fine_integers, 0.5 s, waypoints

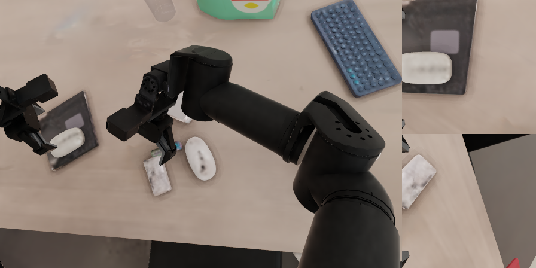R 274 87 101, -58 43 -69, 48 87 13, 107. L 319 352 107, 0 1 -100, -84 -55 0, 107. Camera 156 -196 717, 26 22 -94, 9 -98 -20
27441,8747,10138,-5347,-23077,-3958,10660,31865,35184,10724,-27609,14898,71,10660

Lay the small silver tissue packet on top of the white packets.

23474,8198,7538,1906,-28781,-1299,10660,31887,35179,10812,-27565,14981,148,10658
